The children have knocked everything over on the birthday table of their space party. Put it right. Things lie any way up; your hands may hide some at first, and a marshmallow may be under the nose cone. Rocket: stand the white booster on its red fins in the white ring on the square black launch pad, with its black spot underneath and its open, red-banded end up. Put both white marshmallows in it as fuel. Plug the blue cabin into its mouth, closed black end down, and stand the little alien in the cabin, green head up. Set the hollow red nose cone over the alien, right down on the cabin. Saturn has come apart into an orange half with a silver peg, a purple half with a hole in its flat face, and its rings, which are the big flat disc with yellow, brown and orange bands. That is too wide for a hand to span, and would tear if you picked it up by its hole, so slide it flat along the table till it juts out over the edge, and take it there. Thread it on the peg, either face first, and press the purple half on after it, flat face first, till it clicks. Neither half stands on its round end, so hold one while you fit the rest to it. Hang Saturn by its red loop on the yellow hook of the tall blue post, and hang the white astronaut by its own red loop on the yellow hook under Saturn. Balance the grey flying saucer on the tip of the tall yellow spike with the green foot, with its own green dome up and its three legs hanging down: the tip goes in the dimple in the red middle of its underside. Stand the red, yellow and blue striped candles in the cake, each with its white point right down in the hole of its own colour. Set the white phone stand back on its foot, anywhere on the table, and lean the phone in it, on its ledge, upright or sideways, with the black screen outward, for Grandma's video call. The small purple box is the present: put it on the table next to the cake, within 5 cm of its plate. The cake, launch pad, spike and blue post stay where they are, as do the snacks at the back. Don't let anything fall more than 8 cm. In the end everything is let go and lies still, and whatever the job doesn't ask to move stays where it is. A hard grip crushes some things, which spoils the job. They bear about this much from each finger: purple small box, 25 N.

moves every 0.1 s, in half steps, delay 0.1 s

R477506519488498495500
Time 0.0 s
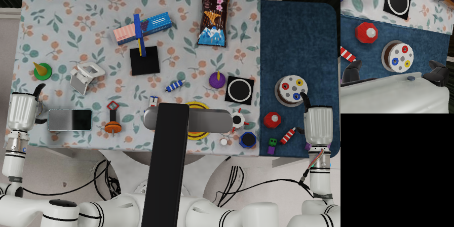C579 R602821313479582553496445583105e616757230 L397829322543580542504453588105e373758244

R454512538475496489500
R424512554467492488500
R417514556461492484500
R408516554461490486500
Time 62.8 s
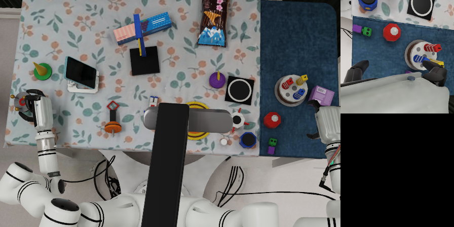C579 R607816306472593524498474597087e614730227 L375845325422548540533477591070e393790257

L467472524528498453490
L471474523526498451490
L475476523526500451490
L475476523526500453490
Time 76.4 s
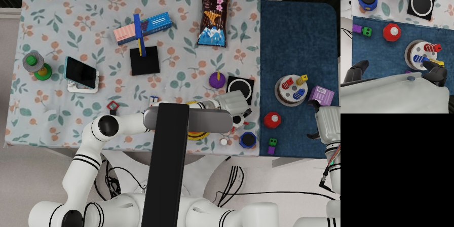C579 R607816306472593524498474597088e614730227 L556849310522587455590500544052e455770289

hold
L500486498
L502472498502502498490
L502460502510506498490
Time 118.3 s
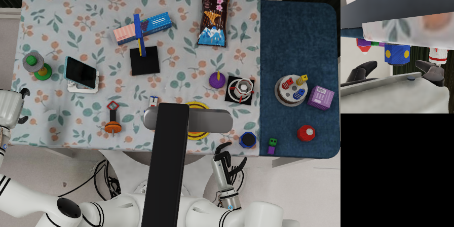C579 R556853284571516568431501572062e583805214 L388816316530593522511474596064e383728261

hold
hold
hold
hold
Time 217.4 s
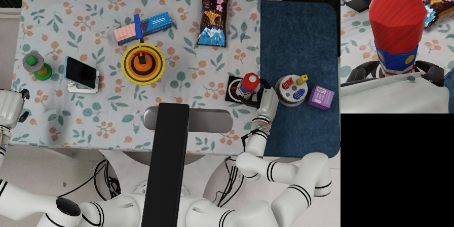C579 R566847338434549557566501575062e598781259 L388816316530593521511474596037e381727257

R496504504500498500460
R498502500500498500460
R500500500500500500460
R502500500500500500460
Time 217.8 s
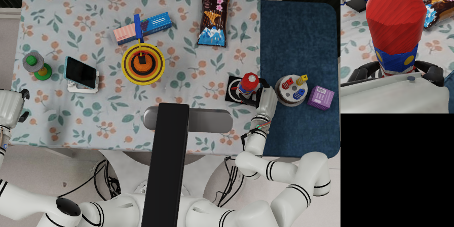C579 R565848338434549556565502576053e598781259 L388816316530593521511474596037e381727257

R502500500500500500460
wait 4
R500496500
R498490500
R494490502
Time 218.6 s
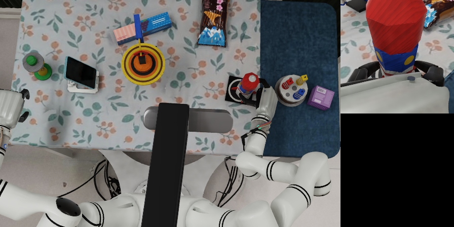C579 R565848338434550556565502576053e598781259 L388816316530593521511474596037e381727257

R488492507
R484496507
R480498507
R488498505
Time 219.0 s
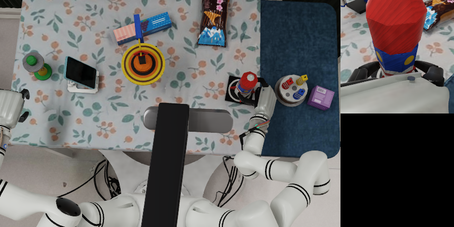C579 R563847339434550556565502576053e597781260 L388816316530593521511474596037e381727257

R494502502
R496508502
R496508502
R496506500
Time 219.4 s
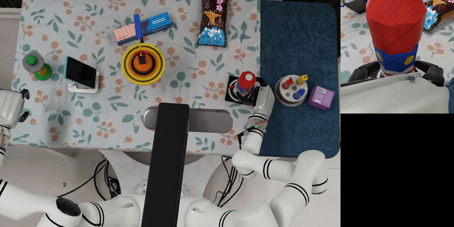C579 R563848339434550556566502576053e596782260 L388816316530593521511474596037e381727257

R496502500
R496500500
hold
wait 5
R500500500500500500526
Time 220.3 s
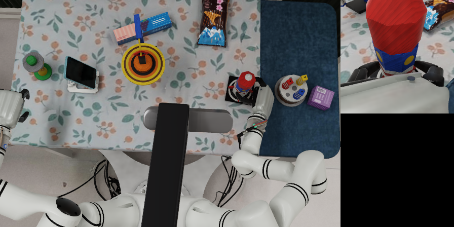C579 R563848339434549556565501576053e596782260 L388816316530593521511474596037e381727257

R500500500500500500526
R508494494500500500521
R515488487500500500506
R533480478
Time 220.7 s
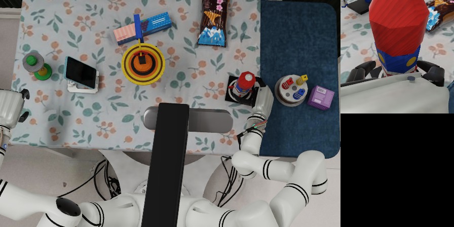C579 R562847339433549556565502576067e597782260 L388816316530593521511474596038e381727257

R541476472
R552468464500494490500
R558462459501490482500
R570456455501482472500
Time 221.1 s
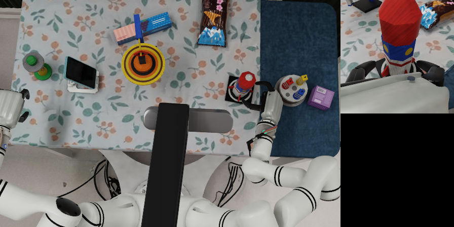C579 R570842332433552554563499578067e604775255 L388816316530593521511474596038e381727257

R570454453498476466500
R576452450500472458500
R576452448500470456500
R578452448500468454532
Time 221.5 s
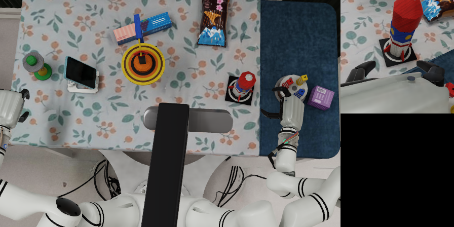C579 R583833323439567543546486588067e612758248 L388816316530593521511474596038e381727257

R576450448500468454532
R576452448498468452516
R576452448498468452500
R566458457500472460500
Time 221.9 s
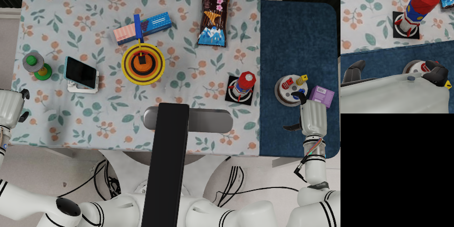C579 R597823313455584530518476595096e614740241 L388816316530593521511474596038e381727257

R558466461500478466500
R541476472499484476500
R529482481499490484500
R516490491500494492500
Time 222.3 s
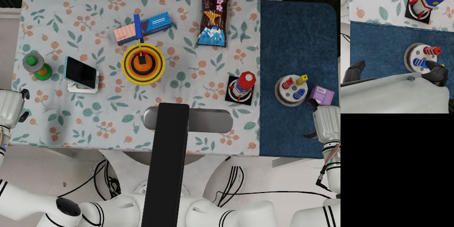C579 R606817307469592524499474597096e613731238 L388816316530593521511474596038e381727257

R508496496
R504498498
R504498498
R504498498
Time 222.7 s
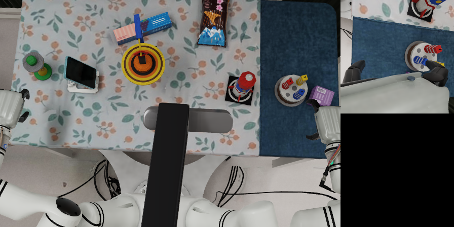C579 R607816306471593524497474597096e613730237 L388816316530593521511474596038e381727257

R504498500
hold
hold
hold
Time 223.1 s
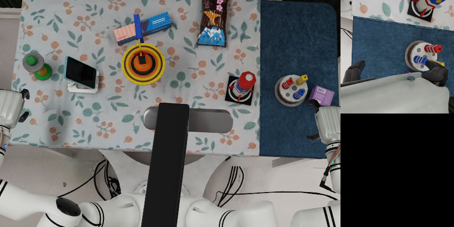C579 R607816306471593524497474597096e612730237 L388816316530593521511474596038e381727257

hold
hold
hold
hold
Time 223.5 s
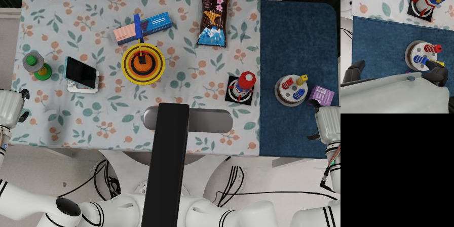C579 R607816306471593524497474597096e612730237 L388816316530593521511474596038e381727257

hold
hold
hold
hold
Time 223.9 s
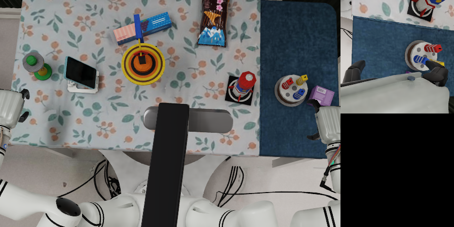C579 R607816306471593524497474597096e612730237 L388816316530593521511474596038e381727257

done
